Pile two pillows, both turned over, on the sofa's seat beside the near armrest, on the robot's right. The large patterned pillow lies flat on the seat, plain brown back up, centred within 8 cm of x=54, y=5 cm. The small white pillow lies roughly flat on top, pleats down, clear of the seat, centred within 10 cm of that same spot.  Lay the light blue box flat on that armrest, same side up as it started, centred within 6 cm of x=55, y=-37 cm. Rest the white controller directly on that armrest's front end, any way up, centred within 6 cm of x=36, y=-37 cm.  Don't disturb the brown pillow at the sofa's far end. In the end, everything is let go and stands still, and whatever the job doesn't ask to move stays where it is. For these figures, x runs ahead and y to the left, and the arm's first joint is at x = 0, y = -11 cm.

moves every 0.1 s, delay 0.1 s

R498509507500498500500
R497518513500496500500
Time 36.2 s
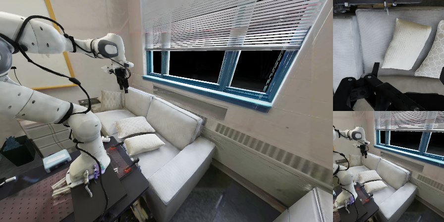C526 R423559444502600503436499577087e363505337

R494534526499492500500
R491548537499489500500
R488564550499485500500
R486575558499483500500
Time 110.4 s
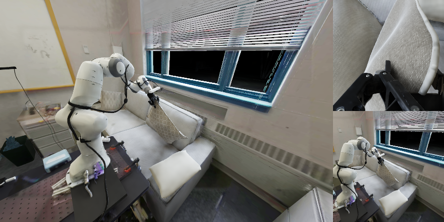C526 R480616510553582478439519423055e411514421

R472527483507507496490
R483523487505504498490
R490519490504502499490
R495517493503501500490
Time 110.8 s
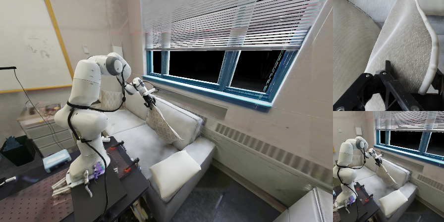C526 R472620507556580478435526429055e408512420

R497516494
R498516495
R498515495
R498515495
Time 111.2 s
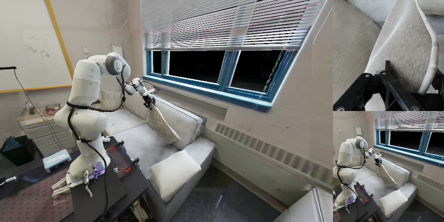C526 R472620507556580478435526429055e407512419

R498515495
R498512497500502498514
R498509498499503496507
R485516493498507491507
R472524488498509487500
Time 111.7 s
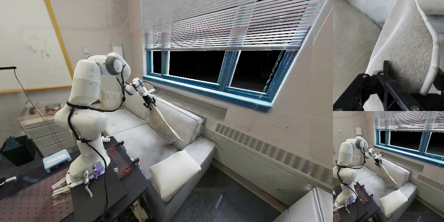C526 R472620507557579477434527430062e407512420

R452536482502510485500
R438546476506509484500
R432556469509508483500
R433562463511507483500
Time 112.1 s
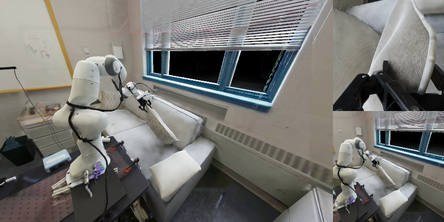C526 R458627505565571475433539437062e401514423

R438566461512507484500
R443569462513506485500
R447568466514505485500
R448568469514504485500
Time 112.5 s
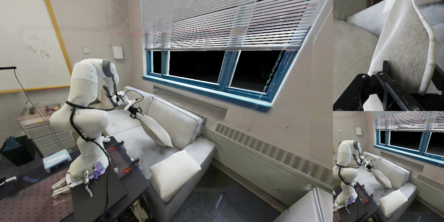C526 R438646495575562478437557447062e390518427

R450569469512502485500
R452571470510501485500
R454572469509501485500
R456572469509501483500
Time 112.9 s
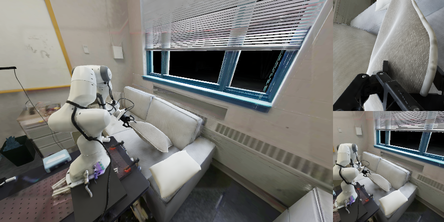C526 R418668485583553484446572457062e377531434

R459574471509501482500
R461576471510501481500e454588517
R463579472510501482500e456596512
R464580473510502482500
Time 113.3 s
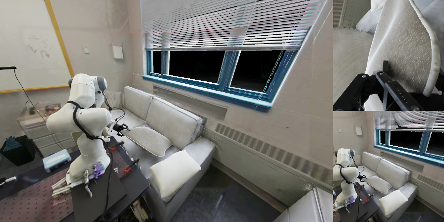C526 R406686478590543489457582463062e364548438

R469573479509503485500
R472566484508504487500
R478552488506504490500
R482540490505505492500
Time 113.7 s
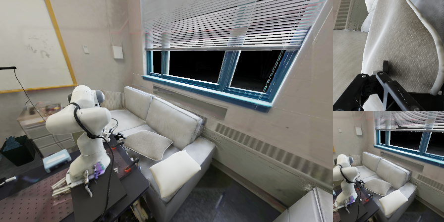C526 R396710472595531494469591472062e354574438

R487525492503505495500
R492513492501505497500
R496505492500505498500
R497500491499505499500
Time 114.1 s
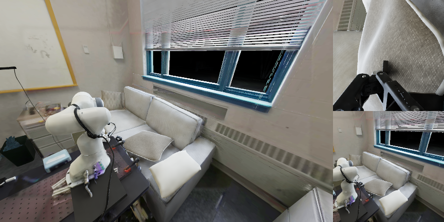C526 R394716473596528495472593475062e352585436

R498498489498504499500
R499498488498504499500
R498498488498504499500
R498499491498503499500
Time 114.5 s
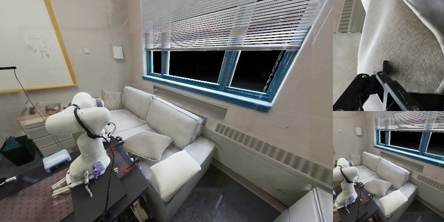C526 R394716472596527493472593476062e352586436

R497499494
R497500497
R498500500
hold
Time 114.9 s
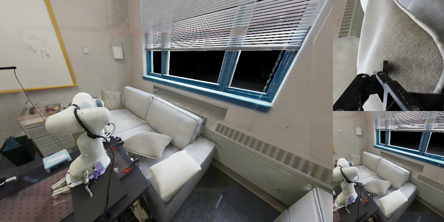C526 R393716470596526490472593476062e352586436

hold
hold
R501500501500499500525
R501500501500499500525
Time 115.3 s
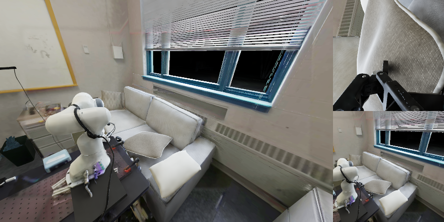C526 R393716470596527490472593475064e352586436

R501500500500499500521
R500500500500499500512
hold
hold
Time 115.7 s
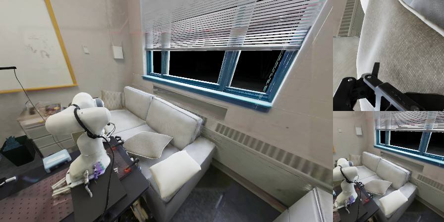C526 R393716470596527490472593475087e352586436

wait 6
R493498502
R486496503
R472491504
R461487506
R453483507
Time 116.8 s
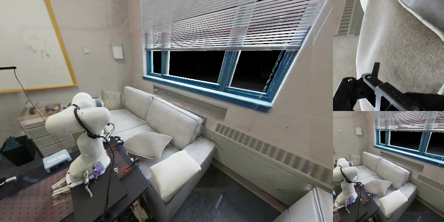C526 R389715470596527491472593475087e351586435

R450482507
R456484504
R464487503500503500500
R478492501500503500500
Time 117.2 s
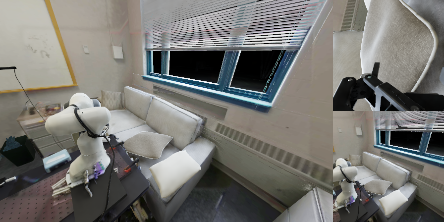C526 R376711473596527494472593475087e347586433

R490496499500504500500
R497499498499504499500
R499500497499504499500
R499500497499504500500
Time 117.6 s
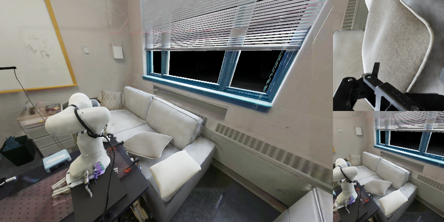C526 R372709474596527494472593475087e346586432

R499501497499504500500
hold
hold
hold
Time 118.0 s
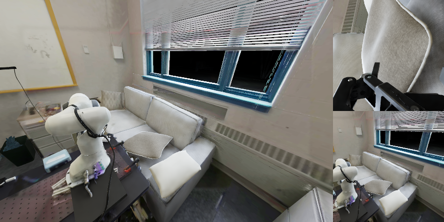C526 R372709473596527491472593475087e346587432

hold
hold
hold
hold
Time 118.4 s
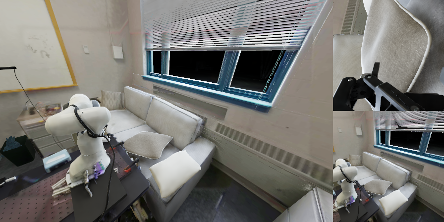C526 R372710473596527490471593475087e346588432

hold
R499489498498500502500
R499479496495501505500
R498459490489504510500
R498440485485506514500
R497418479479509520500
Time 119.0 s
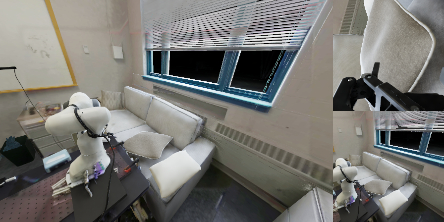C526 R371706473595529487469590470087e348582433

R498402474476510524500
R501392469474511527500
R505387465474511529500
R518388461475514528500
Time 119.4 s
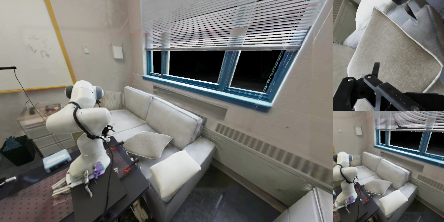C526 R368681469584542466446572456087e358556437

R530391458477517527500
R552406458481522524500
R569420459485526522500
R585443461491530517500
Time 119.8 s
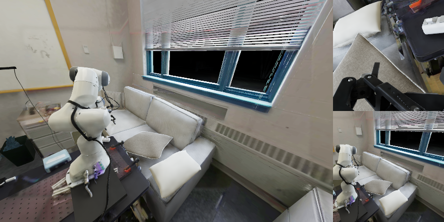C526 R376651462561551440421542456087e377529433

R594460463495532512500
R598477466498533507500
R598488469501533504500
R595495472502533503500
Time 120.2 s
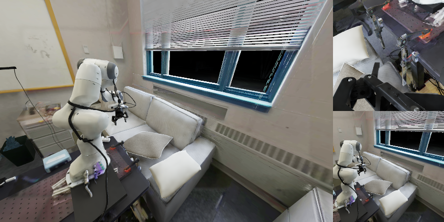C526 R405638454530552420406529483087e397517426

R592498476504533502500
R590501475506533502500
R590502475507534501500
R588505470509536501500
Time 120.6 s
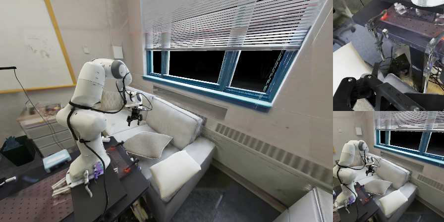C526 R435638446499553415405526518087e413516422

R586509466511537501500
R582515458513538501500
R578520451515538501500
R570526443517538501500
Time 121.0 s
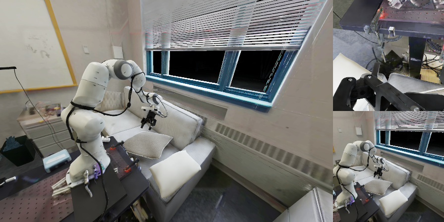C526 R462639434466561428419519555087e427516415

R564530436519537501500
R554534429521536500500
R546537423522535499500
R535539418524534498500e536500444
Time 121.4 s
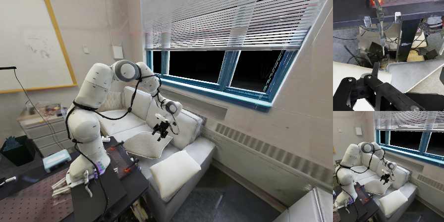C526 R483647414442571460446503584087e441517404

R527540416524533497500e535503441
R521541414525531497500
R517541413525530497500
R517541414525530496500
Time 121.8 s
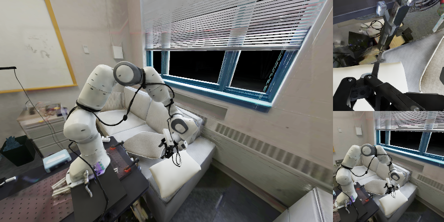C526 R494659384436577507482476595087e454521384

R518543414525530496500
R521543414525529497500
R524544413525529497500
R523544419526528498500
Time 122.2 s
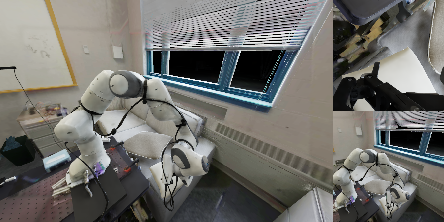C526 R497668360446573542507454589087e462529365

R523546425528528497500
R518548449530527494500
R513549469531526490500
R506549492531525487500
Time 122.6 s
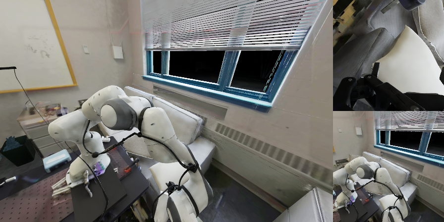C526 R502681336473556578528427563087e466550337

R502547507531525485500
R498544517530524484500
R496541521530524483500
R495537521528522484500
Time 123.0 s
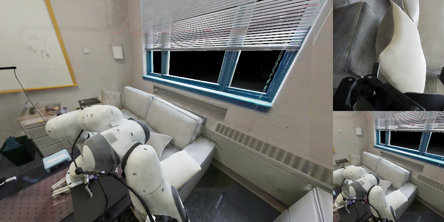C526 R502693338499535594527410534087e461568321

R495533518525520485500
R497526514520516488500
R499520510516513490500
R501511506510507494500
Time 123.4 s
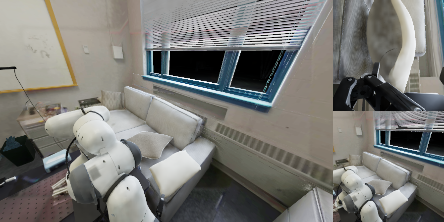C526 R500703344523510597516401507087e453586312

R502505503506503497500
R503501501
R502498500
R501498501
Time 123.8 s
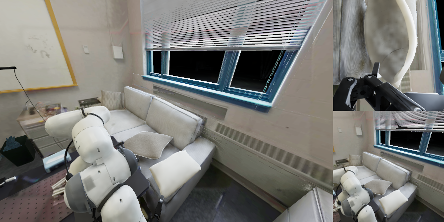C526 R500705345528503596510401500087e449593310

R498499502
R497500503501500503500
R496500502501500503500
R497500502
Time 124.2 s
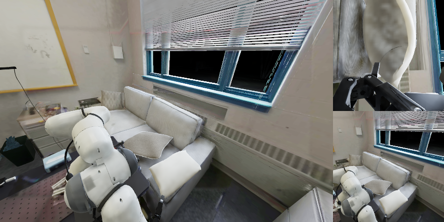C526 R501705345528502596510400500087e449594310

R498499501
R498499501
R498499500
R498499500
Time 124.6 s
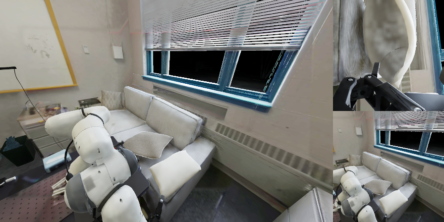C526 R500705345528502596512401499087e449594310

R499499500
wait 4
R504501509
R509503519
R517507534
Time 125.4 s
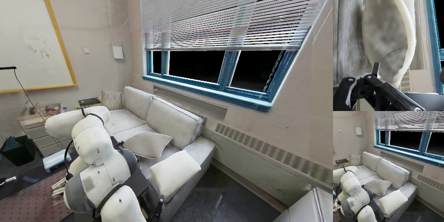C526 R501705346528501596512401498087e449594310

R522510546
R523512547
R522512544
R516511528
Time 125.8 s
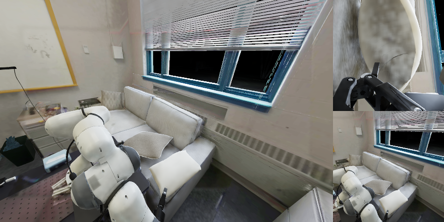C526 R506706357527501596512401498087e452594313

R509509513498502500500
R505508502498503500500
R504507497498504500500
R503507497498503500500
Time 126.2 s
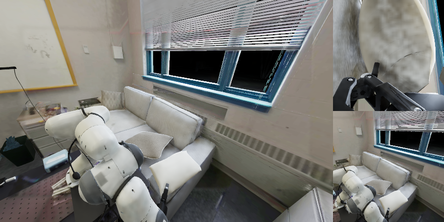C526 R508707363525502597512401499087e455594316

R503506498499503500500
R502505498
R501504500
R500504501
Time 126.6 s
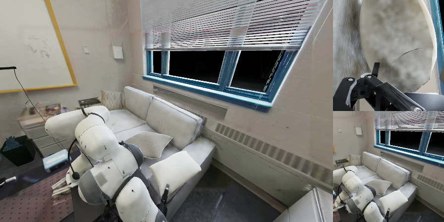C526 R509707362528502596513401499087e454594316

R499503502
R499503503
R500502502
hold
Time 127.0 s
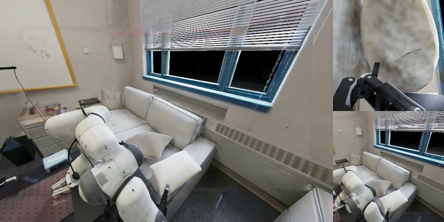C526 R509708362528503596512401499087e455594316

hold
hold
hold
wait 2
R501500500500500500460
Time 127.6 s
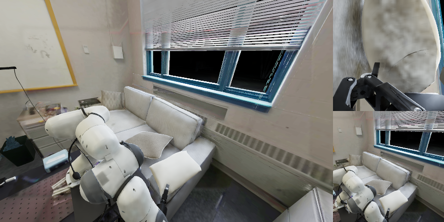C526 R509708362528503596512401500087e455594316

R501500502500500500460
R501500503500500500460
R502500504500500500460
R502500504500500500460
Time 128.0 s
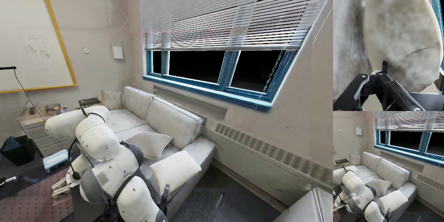C526 R509708362528503596512401500060e455594316

R501500504500500500460
R501500504500500500460
R501500504500500500460
R501500503
